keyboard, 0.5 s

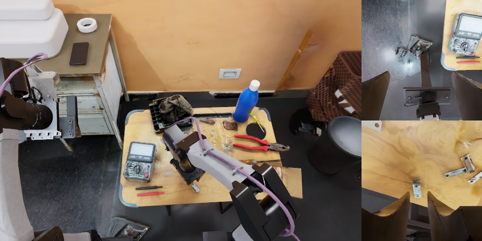R 49 809 215, -1 100 2, 81 0 58, 24. L -311 544 270, 0 89 46, 100 -3 4, 87. Camera 847, 1 87 49, 100 -1 0

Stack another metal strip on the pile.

R> d40 f8 w36 k1 e14 l1 x7
